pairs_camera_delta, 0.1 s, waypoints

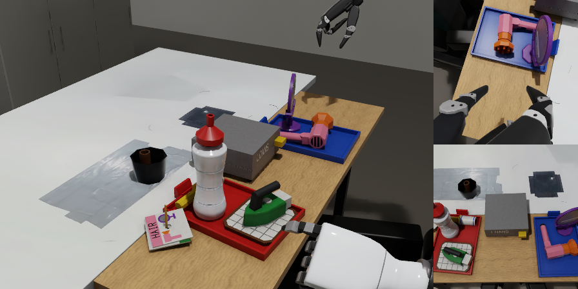R 311 -270 1273, -14 99 0, -97 -14 22, 49, tips 21 61 204, 18 129 203, 3 68 134, -20 76 137, -43 84 138. L 130 136 690, -43 -10 90, -81 -40 -43, 60, tips 4 75 186, 9 154 181, 20 97 133, 42 104 129, 65 111 125. Camera 578, 1 -88 -48

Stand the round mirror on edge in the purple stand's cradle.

done
